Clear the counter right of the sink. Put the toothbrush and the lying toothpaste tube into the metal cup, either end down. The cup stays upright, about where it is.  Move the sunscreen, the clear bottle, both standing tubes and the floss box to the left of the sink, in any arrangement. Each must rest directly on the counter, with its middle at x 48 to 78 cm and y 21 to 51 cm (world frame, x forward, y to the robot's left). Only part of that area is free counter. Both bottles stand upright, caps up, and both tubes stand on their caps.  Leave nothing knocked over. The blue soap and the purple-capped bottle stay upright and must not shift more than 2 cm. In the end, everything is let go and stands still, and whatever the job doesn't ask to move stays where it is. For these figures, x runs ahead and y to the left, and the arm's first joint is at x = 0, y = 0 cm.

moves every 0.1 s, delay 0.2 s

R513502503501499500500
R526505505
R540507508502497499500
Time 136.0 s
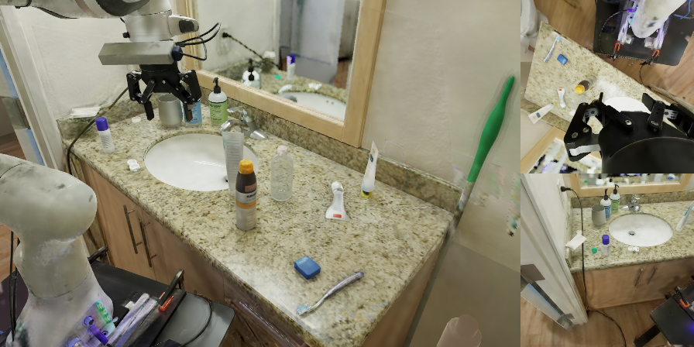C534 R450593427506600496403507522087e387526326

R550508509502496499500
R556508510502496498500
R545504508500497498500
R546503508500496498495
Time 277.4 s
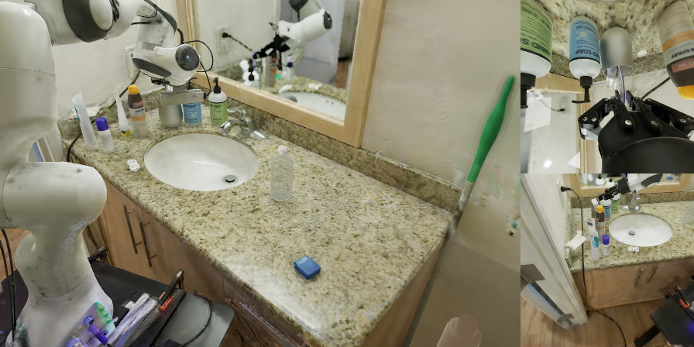C534 R415622569461549578409491460032e405535424

hold
hold
hold
hold
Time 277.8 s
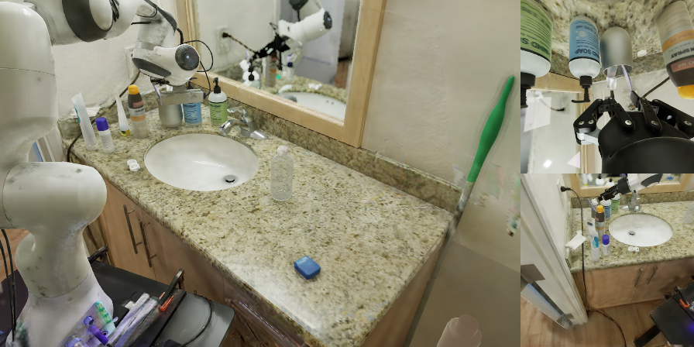C534 R415622569461549578409491460044e405535423

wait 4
R504492492
R509483483
R515478472499501500500
R520476462498502499500
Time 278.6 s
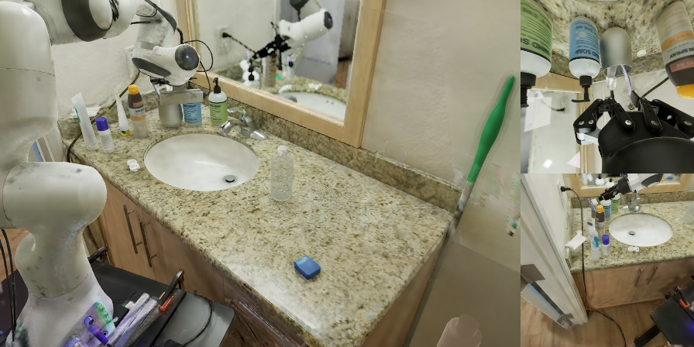C534 R416621567461549578409491460044e405534421

R519480461497502499500
R520489457495503498500
R521497455493504497500
R523503452492506497500
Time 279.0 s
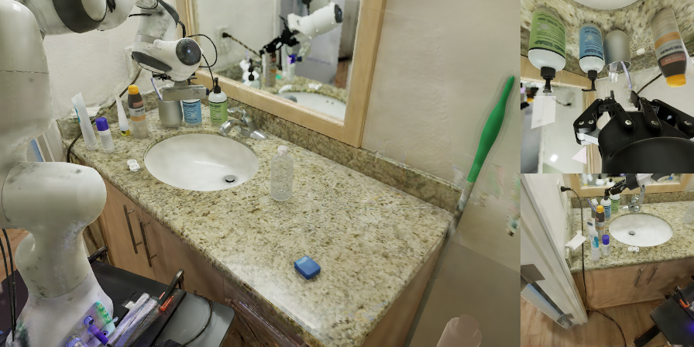C534 R421615560464549579407491464044e406529415

R517504461493505498500
R518505462493505499500
R520506461492506499500
R524508458491507499500
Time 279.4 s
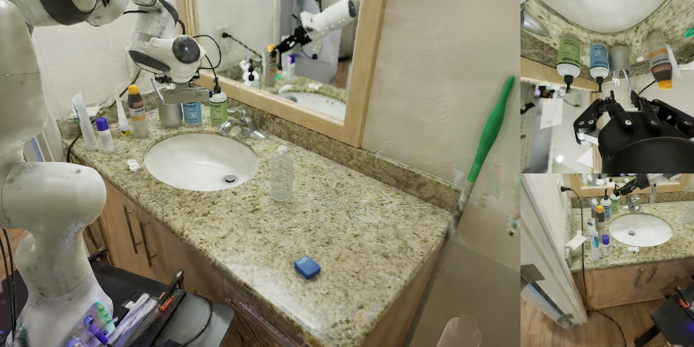C534 R427615548471554579405493470044e407523406

R520506465493506500500
R520505464493506500500
R521505462493507500500
R524506459492508499500
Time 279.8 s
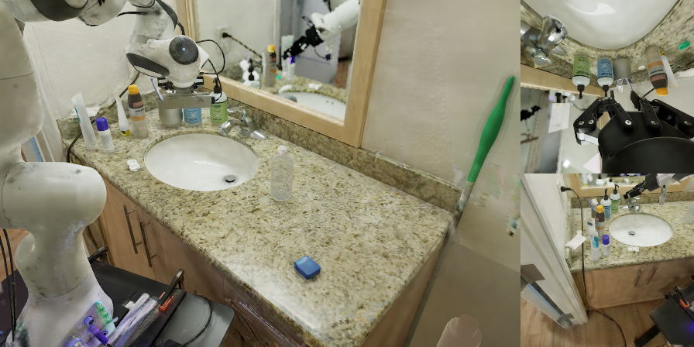C534 R434617536478559577403493478044e407520399

R520504466493506500500
R521503465493506500507
R523503464493507500507
R525505460492509500505
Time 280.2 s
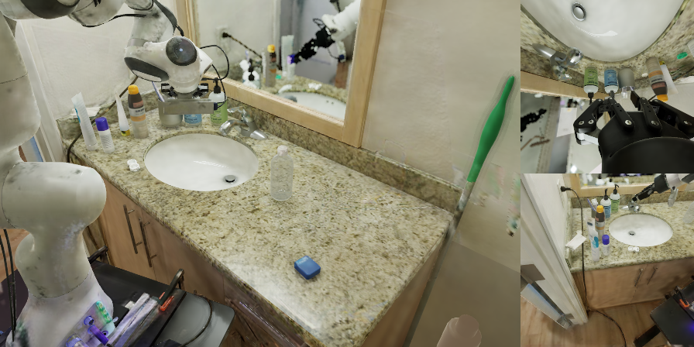C534 R441620526484565575401494485046e407518393

R520503467493507501500
R520503466493508501505
R522503465493508501505
R526505461492509501500
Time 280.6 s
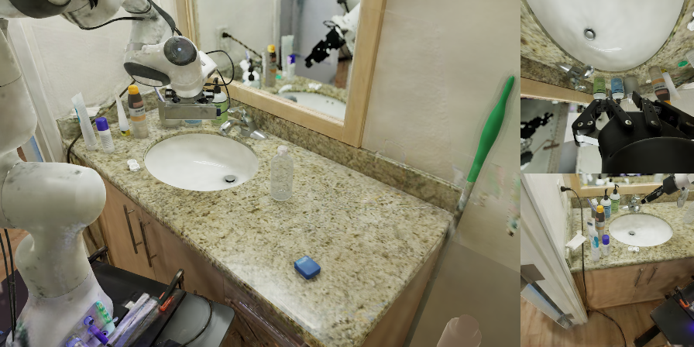C534 R447622515491570571400494493053e408516387

R521503468494508501500
R522503467494508501506
R522503466493509502506
R525504462492510502500
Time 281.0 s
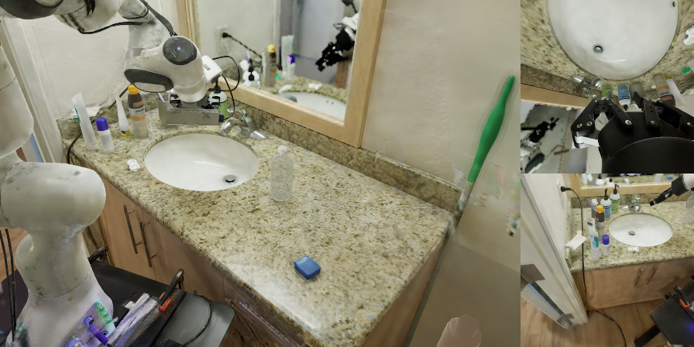C534 R453624505497574567400495501057e408515382

R521503468494509502500
R522503467494509502505
R522504465494510502505
R525505462492511502500
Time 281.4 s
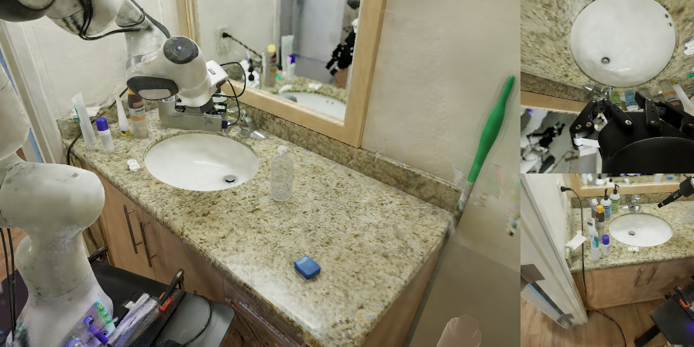C534 R460626494502579561401495510063e409514376

R521503468494509502500
R520503468494509502505
R521504467493510502505
R523505463492511503500
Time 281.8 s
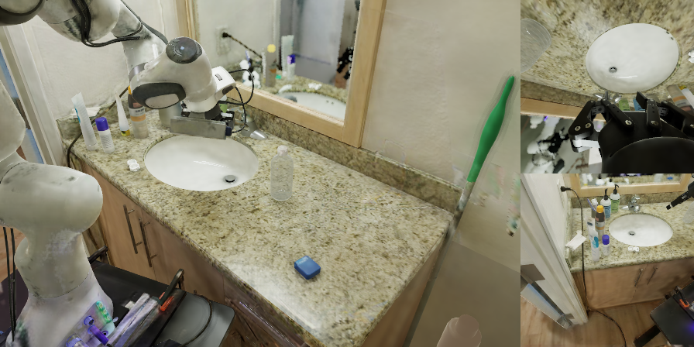C534 R467628483507583556402495519069e408514371

R519504469493509503500
R518505467493509504500
R519505465493510504500
R522507461492511505500
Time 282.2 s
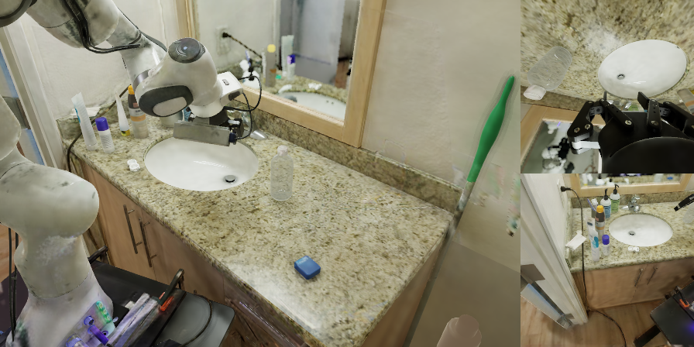C534 R474630473512586549404497528072e406514367

R518505468493509504500
R518505467493510505507
R519506466493510505507
R522507461492511505505
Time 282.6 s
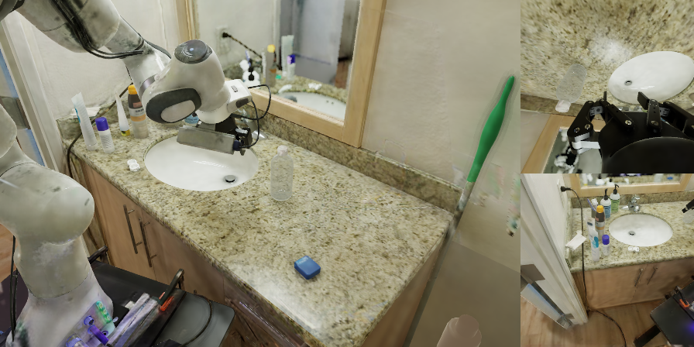C534 R480632462514589543407497537074e405514365

R519505467493510505500
R520505466492510505500
R521506465492510505500
R523507461491511505500
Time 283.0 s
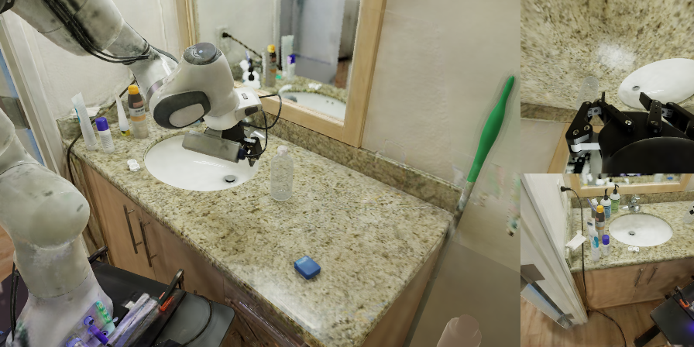C534 R486634452515592536411497545079e404514364

R521505467493510505500
R522505466493510505500
R524506465492511506500
R528506461491512506500
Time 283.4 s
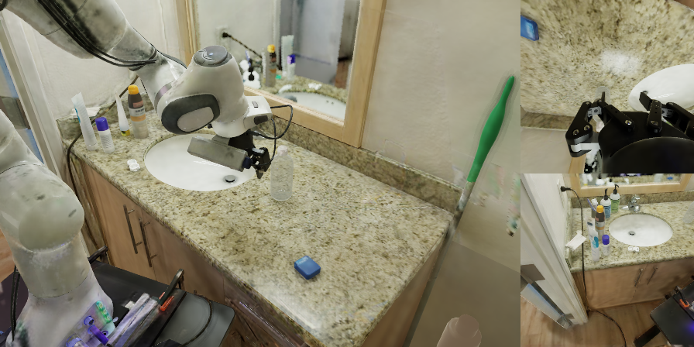C534 R491636441515594530415497552079e403514364

R526505467492510505500
R529506466492510505500
R531508464492511506500
R534510460491512507500
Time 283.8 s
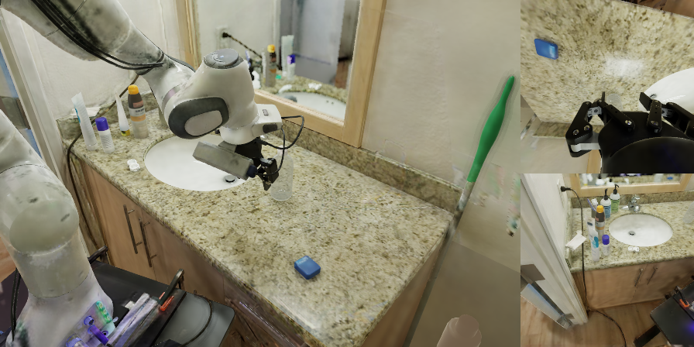C534 R495637432515596524419497559079e403514364

R531509466492511506500
R532510464492511506500
R532511462491511507500
R534511458491511507500
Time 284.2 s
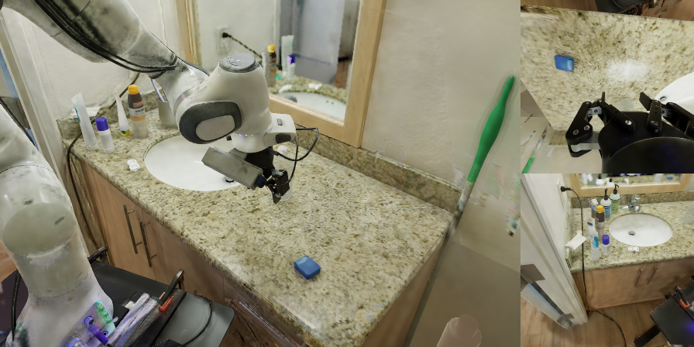C534 R502639421513597519425497566079e406514365

R531509464492510506500
R532510462492510506500
R533510460491510507500
R535511455491511507500
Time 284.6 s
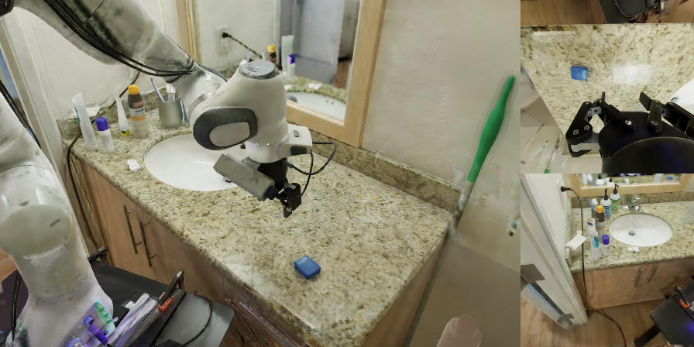C534 R507641412510598514430497571079e409514367

R530509464492509506500
R530510464492509506500
R528510466492508506500
R528510465492508506500
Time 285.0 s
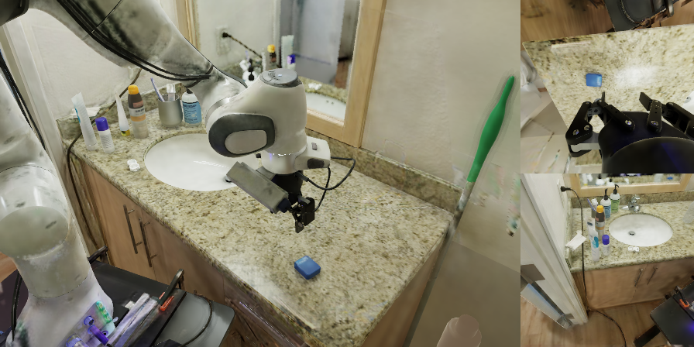C534 R514644402506599510436496577079e415515369

R524509470492507505500
R522510473493506505500
R519510476493505505500
R518510478493505504500
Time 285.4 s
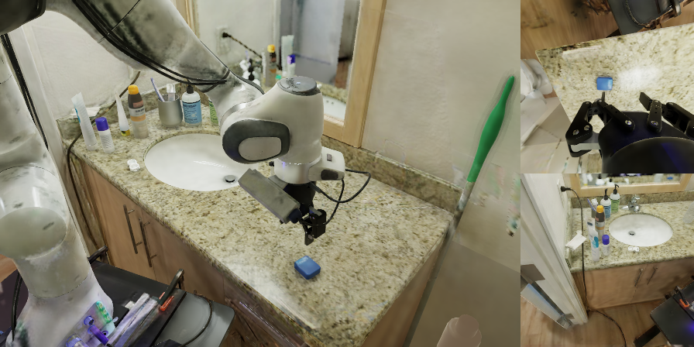C534 R518645396504600507440497580079e419515371

R517509479494505504500
R516508481494504504500
R514509483495504504500
R512510486495503503500
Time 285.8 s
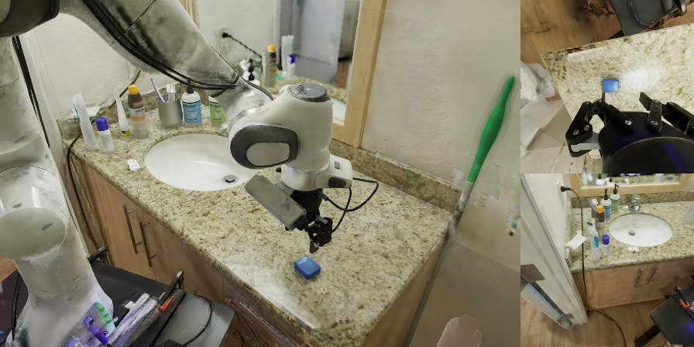C534 R521648393503600505442497581079e422516372

R510511488495503503500
R510511490496503503500
R511508490496503502500
R512506491496503502500
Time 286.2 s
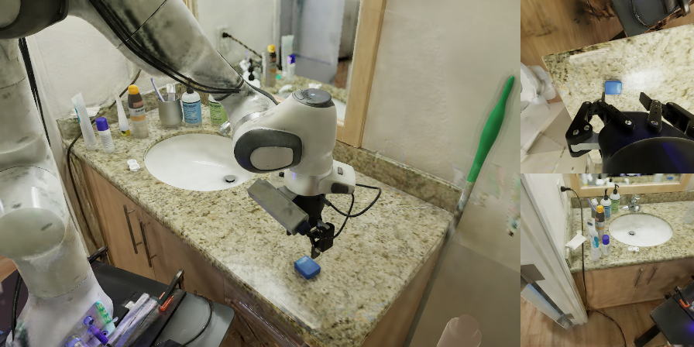C534 R521650391501600504443497582079e425517373

R512504491497503501500
R512503492497503501500
R512502492497503501500
R512502492497503501500
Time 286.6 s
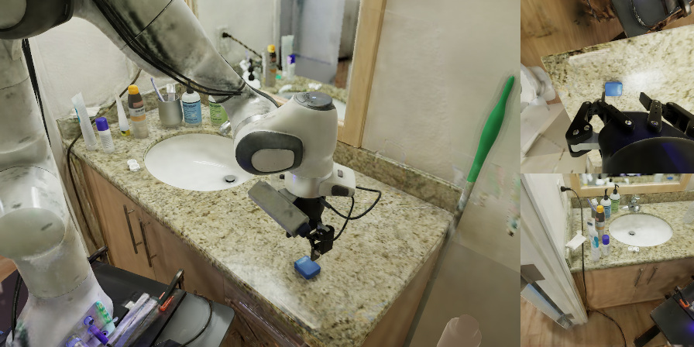C534 R521651391500600503443497582079e426517374

R512502492497503501500
R511503492497503501500
R511503492497503501500
R510503492497503501500
R508503493497502501500
R507502494497502501500
R507502494497502501500
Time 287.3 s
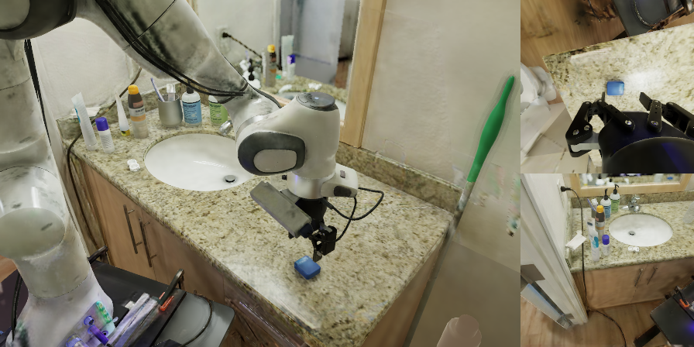C534 R522651390501600503443498582079e426518374

R506501494497502501500
R506501494497502501500
R506502494497502501500
R506502494497502501500
R506501494497502501500
R506501494497502501500
R506501494497502501500
R506501494497502501500
R506501494497502501500
R505502495497502501500
R503502496
R501501498
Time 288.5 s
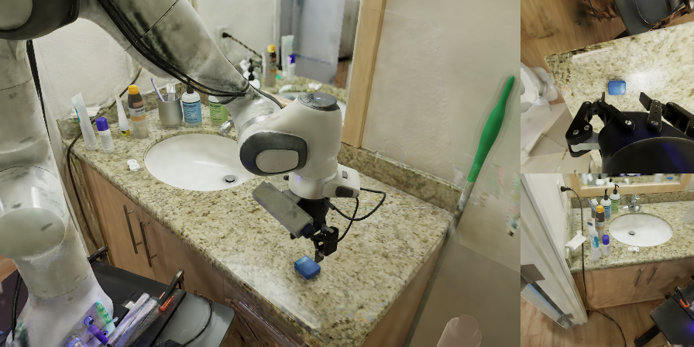C534 R523651389501600502444499583079e427518374

hold
hold
hold
hold
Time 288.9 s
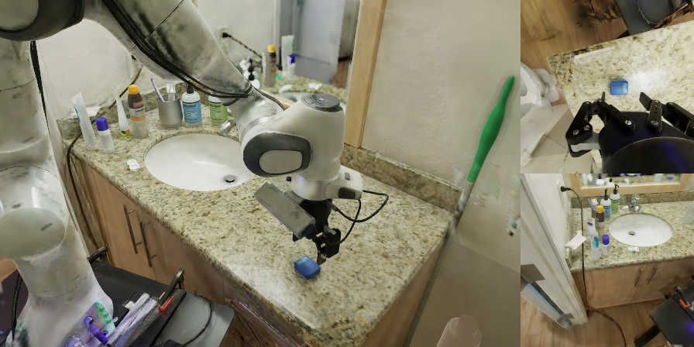C534 R524652389501600501445500583079e428518375

hold
hold
hold
hold
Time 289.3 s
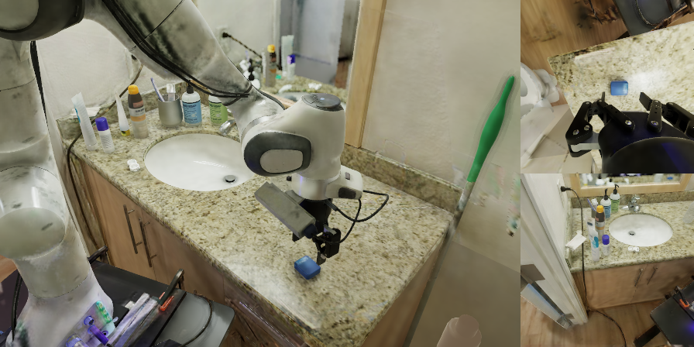C534 R524652389500600500445500583079e428518375

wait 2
R500510500501499500500
R500518500501498500500
R501522501
R502524501
